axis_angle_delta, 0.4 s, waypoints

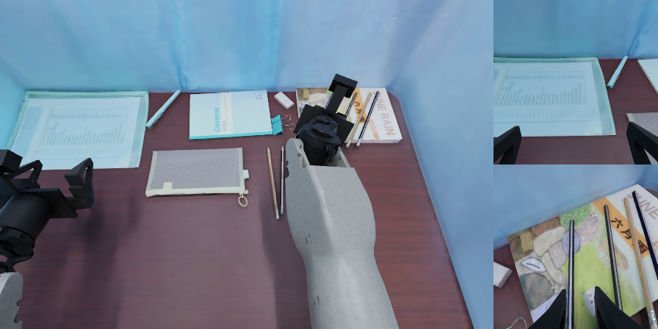R 601 -259 65, 72 -37 -58, -47 -88 -2, 24. L 446 256 141, 93 2 -37, 2 -100 -1, 89. Camera 250 -69 553, 43 -1 -90, -1 -100 0

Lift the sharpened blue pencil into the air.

right position: -16.5 -2.6 -0.5; rotation: -0.25 -0.35 0.90 7.8; gripper: 2.5
